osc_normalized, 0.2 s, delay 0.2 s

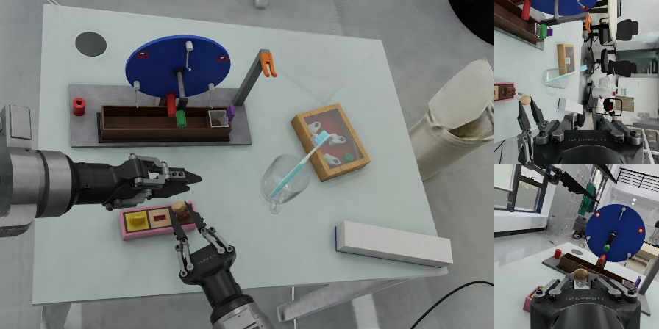R 431 25 116, 93 31 -20, 36 -88 31, 21. L 425 40 247, 16 -91 -37, 6 -37 93, 30. Camera 161 195 880, 40 -33 -86, -13 -94 31

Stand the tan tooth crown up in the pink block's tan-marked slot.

[0.008, 0.025, -0.048, 0.064, 0.134, -0.081, 0.86, 0.000, 0.000, 0.000, 0.000, 0.000, 0.000, 0.41]
